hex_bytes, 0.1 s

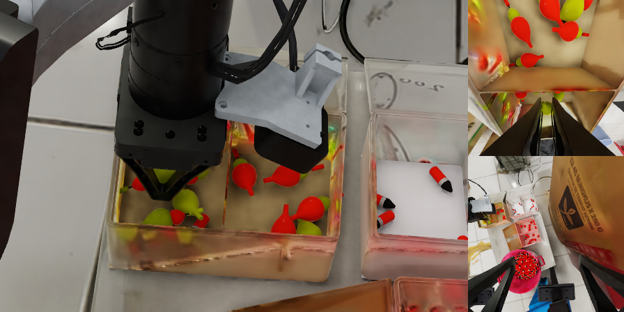R 253 397 213, 15 89 43, 95 -1 -31, 98. L -7 664 462, -5 100 -7, -3 -7 -100, 16. Camera 703, 5 81 58, 100 -6 0

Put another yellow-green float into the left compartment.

8008008008008008000007FF80E83B7F97FC804E17
